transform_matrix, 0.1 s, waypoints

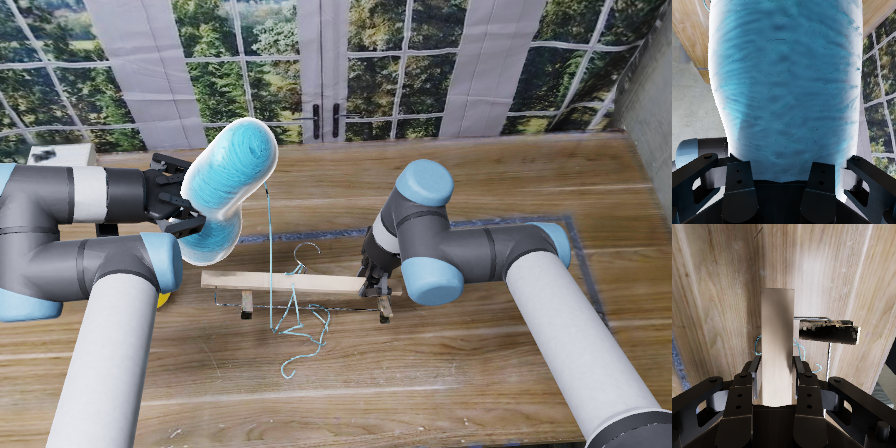R 544 -43 189, 0 26 -97, -100 0 0, 27. L 570 182 427, 22 -88 -41, 97 21 9, 40. Camera 42 46 1131, 55 -4 -83, -7 -100 0
right matrix: 0.005 -1.000 -0.002 0.544 -0.966 -0.005 0.258 -0.043 -0.258 0.001 -0.966 0.189; gripper: 0.027
left matrix: -0.008 0.975 0.222 0.570 0.420 0.205 -0.884 0.182 -0.907 0.087 -0.411 0.427; gripper: 0.040

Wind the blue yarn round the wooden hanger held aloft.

right matrix: 0.000 -1.000 -0.001 0.532 -0.968 0.000 0.249 -0.044 -0.249 0.001 -0.968 0.195; gripper: 0.000
left matrix: -0.019 0.974 0.224 0.587 0.423 0.211 -0.881 0.185 -0.906 0.078 -0.416 0.421; gripper: 0.000
